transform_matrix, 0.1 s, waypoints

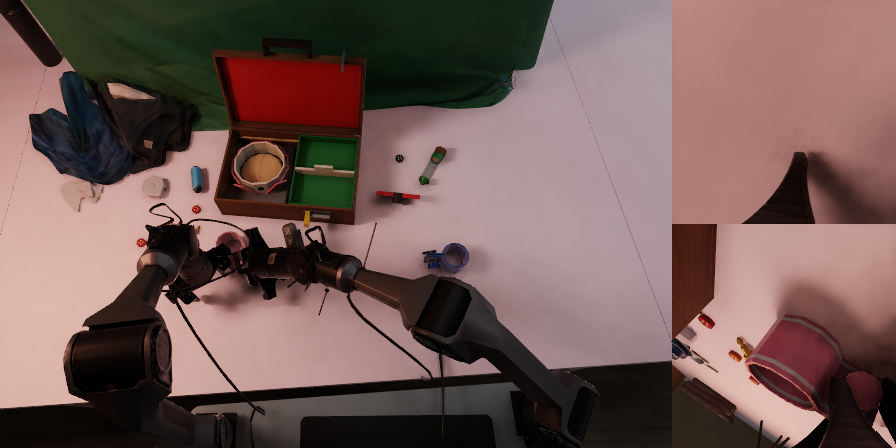R 324 250 26, 27 68 -68, -84 -18 -51, 22. L 288 321 25, -1 3 -100, 69 -72 -3, 65. Camera -2 56 903, 42 -1 -91, -7 -100 -2
right matrix: 0.471 -0.841 0.267 0.324 -0.711 -0.183 0.679 0.250 -0.522 -0.510 -0.684 0.026; gripper: 0.022
left matrix: 0.721 0.693 -0.013 0.288 0.693 -0.720 0.028 0.321 0.009 -0.029 -1.000 0.025; gripper: 0.065

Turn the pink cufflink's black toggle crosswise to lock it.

right matrix: 0.470 -0.842 0.265 0.323 -0.711 -0.183 0.679 0.251 -0.523 -0.508 -0.685 0.028; gripper: 0.012
left matrix: 0.724 0.690 -0.013 0.284 0.690 -0.724 0.027 0.341 0.009 -0.029 -1.000 0.057; gripper: 0.066
